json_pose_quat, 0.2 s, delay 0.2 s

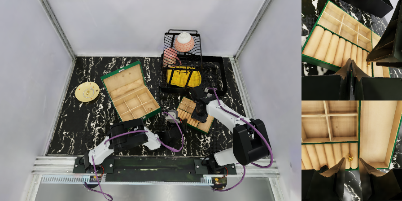R 243 -241 47, 28 -19 -94, -49 -87 3, 25. L 243 -175 39, 88 -46 -15, -30 -77 57, 0. Camera -164 4 951, 50 2 -86, 1 -100 -1
{"right": {"position": [0.243, -0.241, 0.047], "rotation": [0.057, 0.954, -0.245, 0.163], "gripper": 0.025}, "left": {"position": [0.243, -0.175, 0.039], "rotation": [0.338, 0.757, 0.051, 0.556], "gripper": 0.000}}

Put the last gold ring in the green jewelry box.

{"right": {"position": [0.243, -0.237, 0.046], "rotation": [0.043, 0.955, -0.244, 0.162], "gripper": 0.026}, "left": {"position": [0.243, -0.174, 0.034], "rotation": [0.331, 0.762, 0.046, 0.555]}}
